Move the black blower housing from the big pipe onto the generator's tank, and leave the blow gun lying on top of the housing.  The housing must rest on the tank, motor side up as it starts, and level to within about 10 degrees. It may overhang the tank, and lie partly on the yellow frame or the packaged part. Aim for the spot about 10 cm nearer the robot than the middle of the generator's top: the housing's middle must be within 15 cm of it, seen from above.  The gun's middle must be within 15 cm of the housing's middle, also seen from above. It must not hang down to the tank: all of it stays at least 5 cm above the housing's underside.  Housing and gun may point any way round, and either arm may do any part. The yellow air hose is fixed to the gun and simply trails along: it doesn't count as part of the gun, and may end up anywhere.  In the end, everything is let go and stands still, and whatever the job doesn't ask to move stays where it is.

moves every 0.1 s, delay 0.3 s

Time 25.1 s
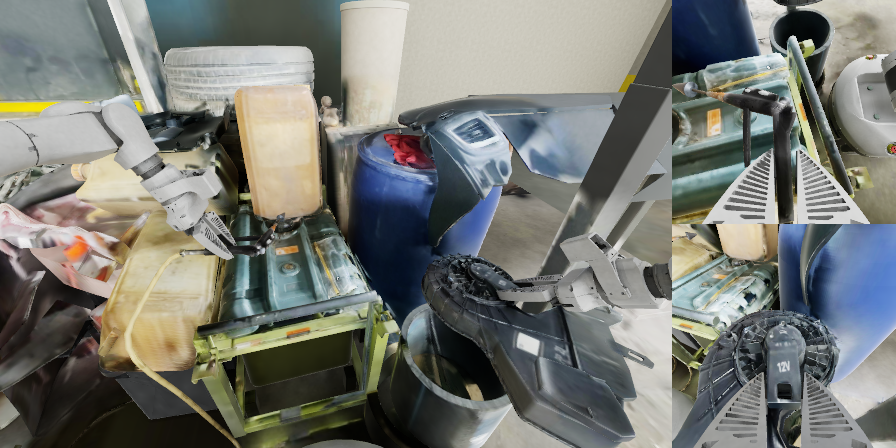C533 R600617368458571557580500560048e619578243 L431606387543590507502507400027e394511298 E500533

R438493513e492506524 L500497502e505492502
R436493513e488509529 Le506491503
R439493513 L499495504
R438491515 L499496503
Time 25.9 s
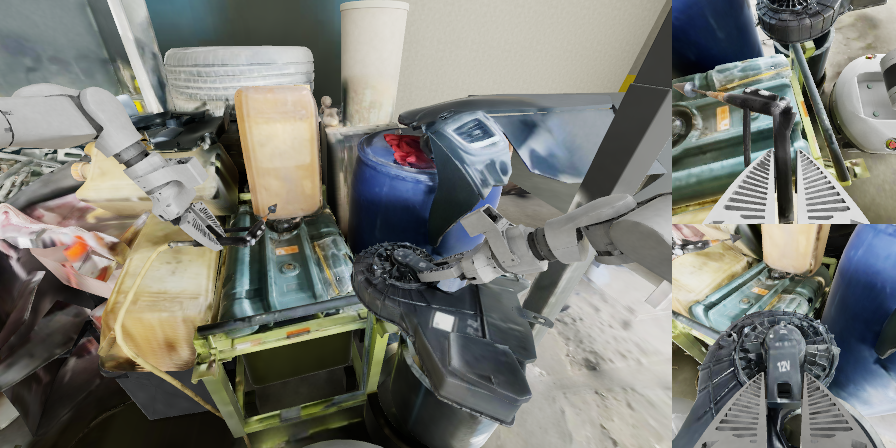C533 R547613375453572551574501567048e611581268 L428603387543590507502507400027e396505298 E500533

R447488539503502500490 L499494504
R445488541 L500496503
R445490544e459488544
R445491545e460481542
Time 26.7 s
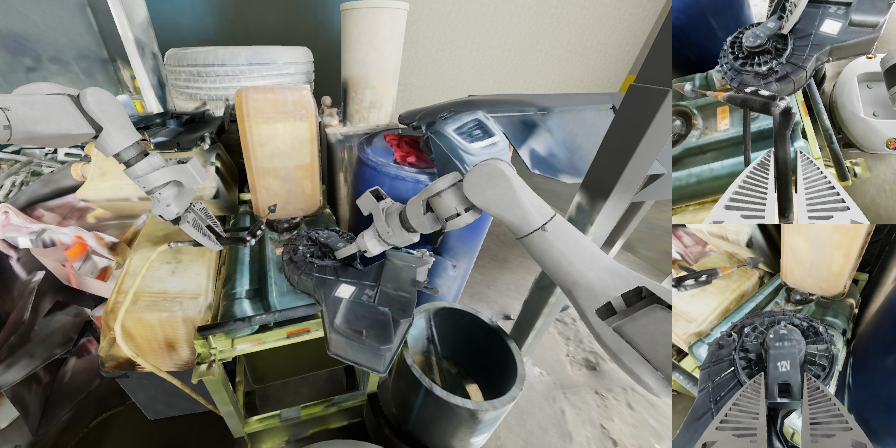C533 R501614401453571552574500567048e584576301 L428604386543590507502506400027e397502299 E500533

R452489554e450457529 L498499501
R456485556
R469497540
R480511521 Le506494503
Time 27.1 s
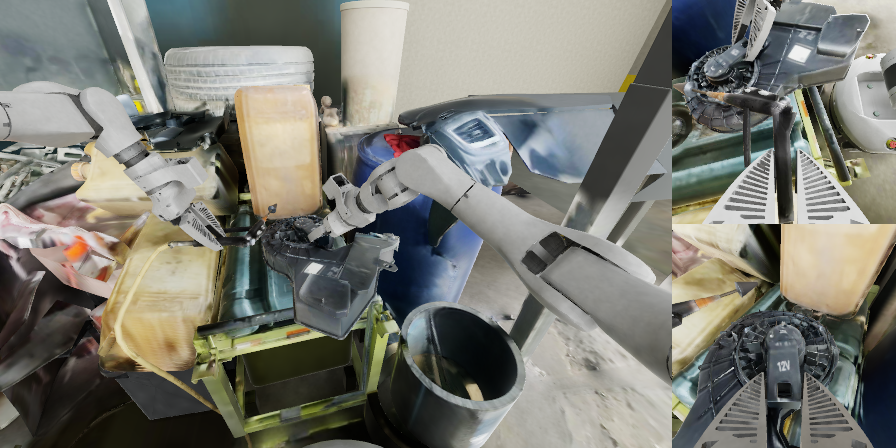C533 R482615420453572551574501567048e566565312 L428603387543590508502508400027e399501299 E500533

R492519508 Le507493503
R499518504 L500494504
R500515502 L501495503
R501517500
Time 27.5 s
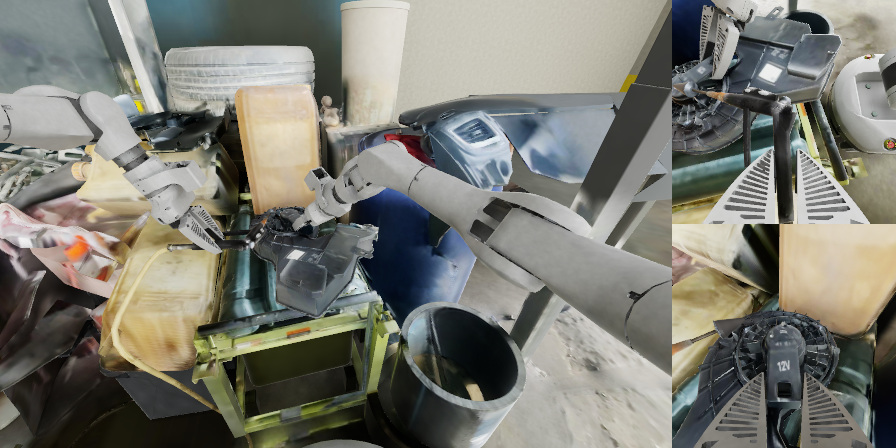C533 R473617431453570553575500567048e553557316 L427604386543590507502506400027e399500300 E500533

R502510500
R501503500
hold
hold
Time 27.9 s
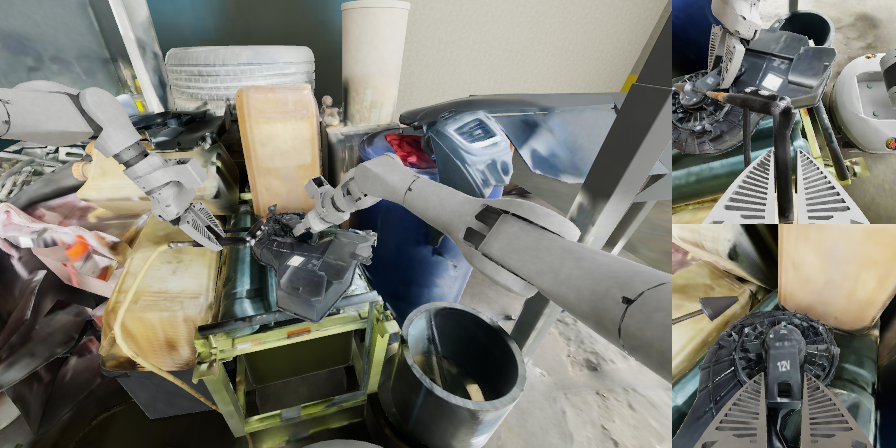C533 R472623431453570553575500566048e551559315 L428603387543590507502507400027e400499300 E500533

hold
R501501501
R501502501
R501502500
R501502499
R501503499
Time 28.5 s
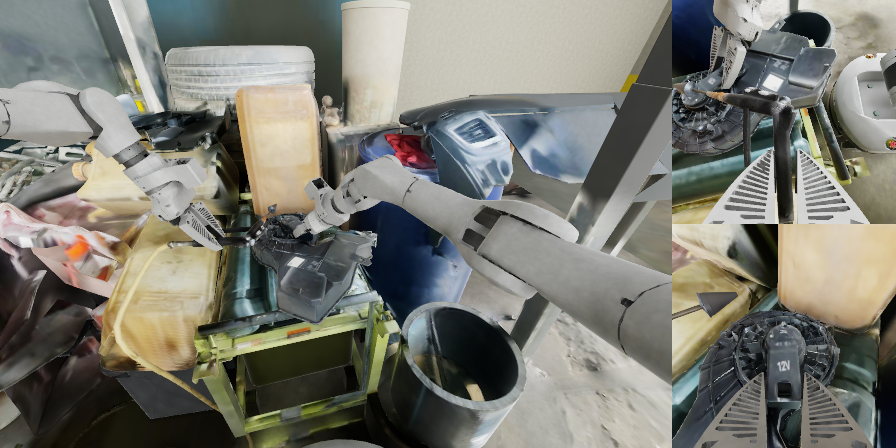C533 R472624432453570553575500566048e551559315 L428603387543590508502507400027e400499300 E500533

R500500500
hold
hold
hold
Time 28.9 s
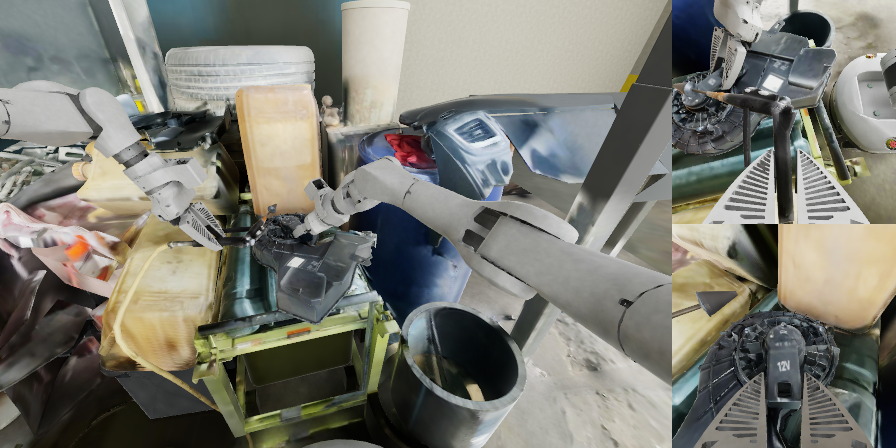C533 R472624432453570553575500566048e550560315 L428603387543590508502508400027e400499300 E500533

hold
R501500500500500500527
R501500500500500500527
R501500499500500500525
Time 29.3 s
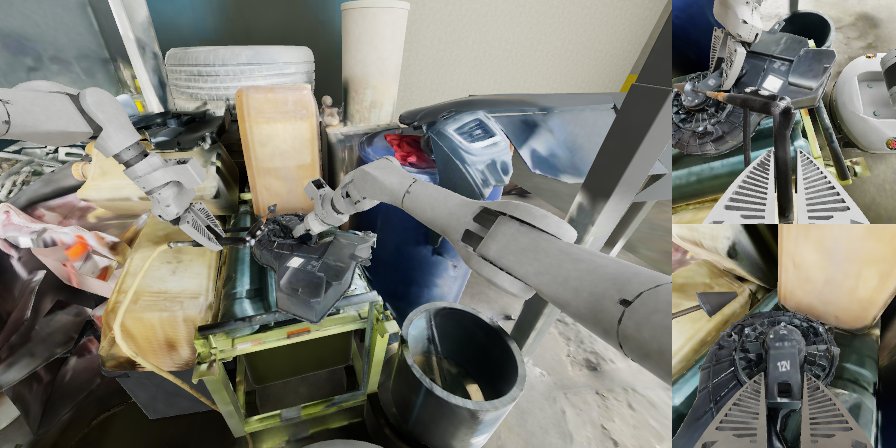C533 R472624432453570553575500566048e550559315 L428603387543590508502508400027e400499300 E500533

R503504498499500499505
R503504498
R504504498
R504504498
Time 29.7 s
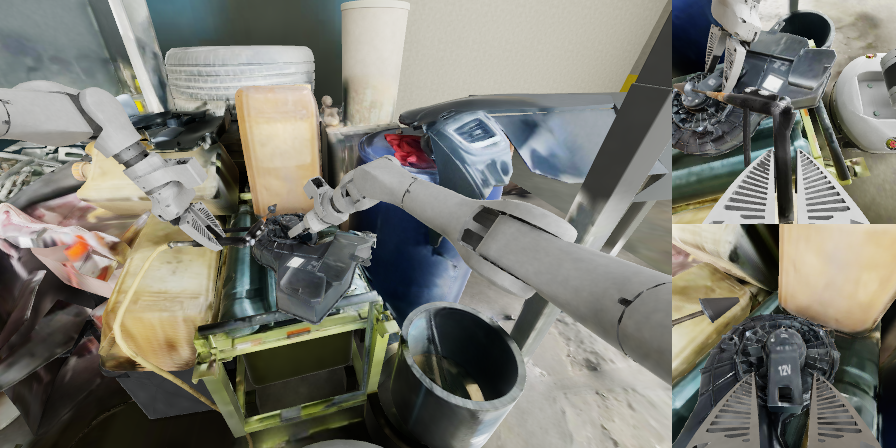C533 R471623432452569554574500567073e550559315 L428603387543590508502508400027e400499300 E500533

R508492493
R512481488
R523473478
R531471469
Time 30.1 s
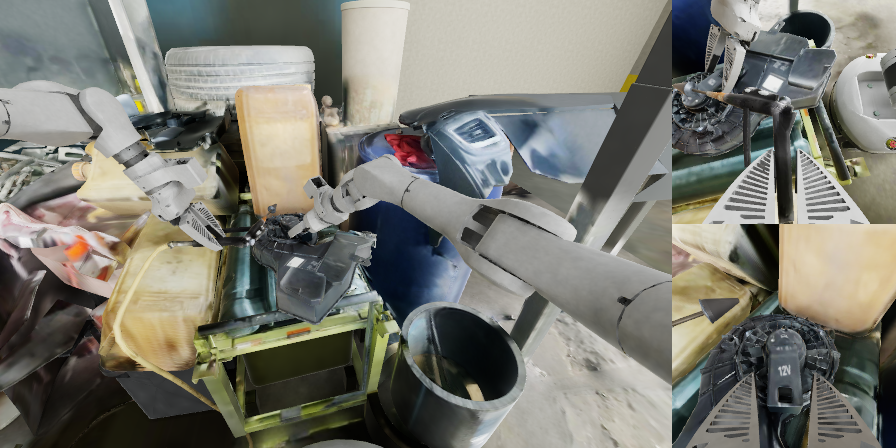C533 R471620432452569554574500567074e553559315 L428603387543590508502508400027e400499300 E500533

R541479460 L510500504
R546489453 L521501508e513495508
R549496449 L535504511500499499490e518496512
R549498448 L543504515500499499490
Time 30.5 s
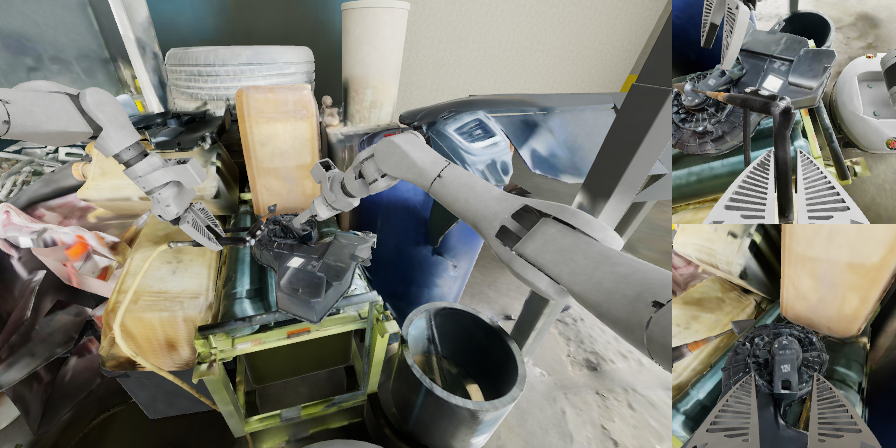C533 R480604422451568554574500567074e566562314 L429603388543590508502508400027e402499301 E500533

R546500450e547512476 L547504515500500498490
R544501452e548506476 L548507514
R540498467 L545511514499499499490
R530502474 L544513514
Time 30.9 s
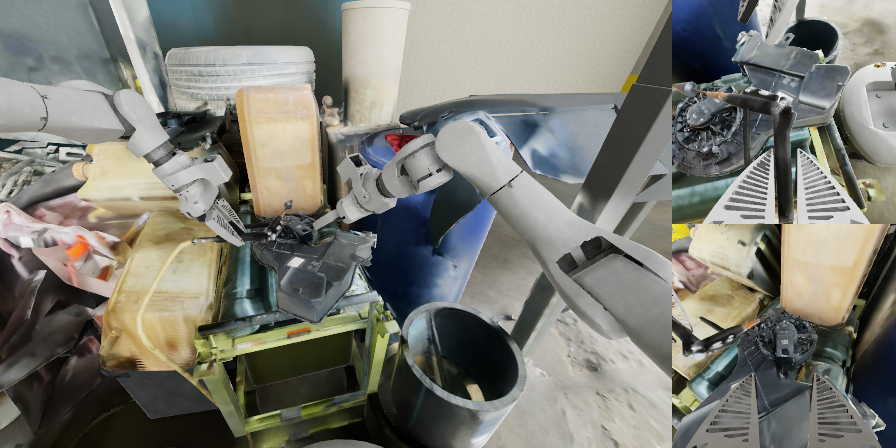C533 R496598402450569553574501567074e582568307 L445604394545589509503509400027e408498306 E500533

R516507483e524494489 L536520511499499499490
R508508492e521489493 L530525509
R507501500 L521530505
R504500499 L517530503
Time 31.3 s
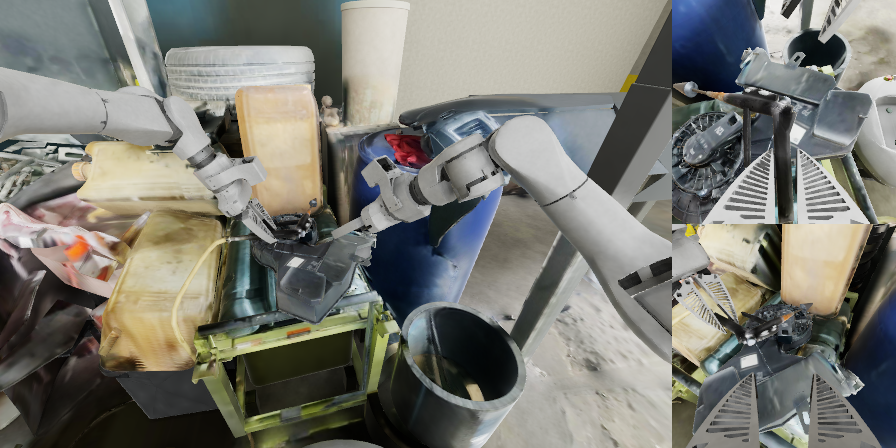C533 R506596393451569553574500567074e593569302 L460607400547588510504509400027e416501312 E500533

R501503496 L513528501
R501504496e515487497 L511524501
R501504496e515487497 L506514500
R506496502 L503505498
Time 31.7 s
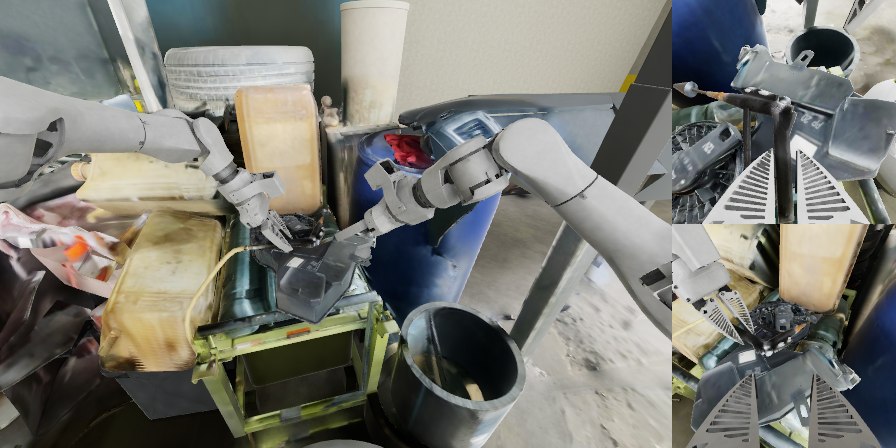C533 R508596393452569554575500566074e598566301 L468618403547588510505508400027e422507316 E500533

R503501499 L502500499e496502498
R502504497 L502500499
R501504497 L498504496
R502504497 L498503496
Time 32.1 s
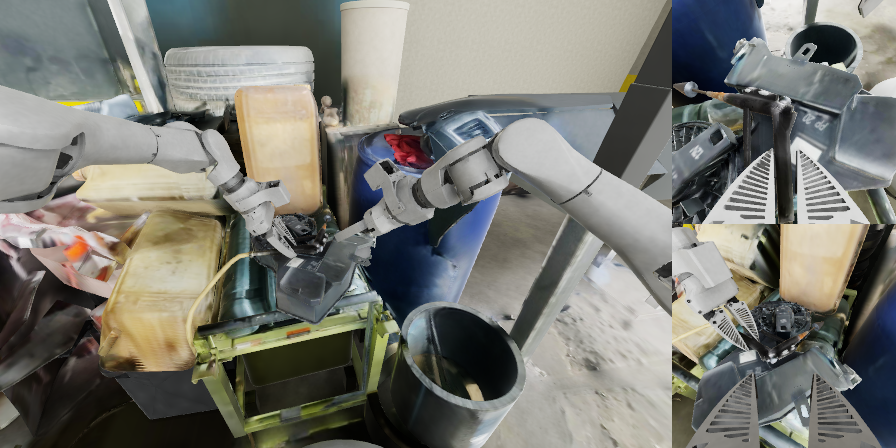C533 R508596393452569554575500567074e601563301 L470622404547588510505508400027e424510318 E500533

R502504497 L499502496
R502504497 L500501497
R502504497
R502504497
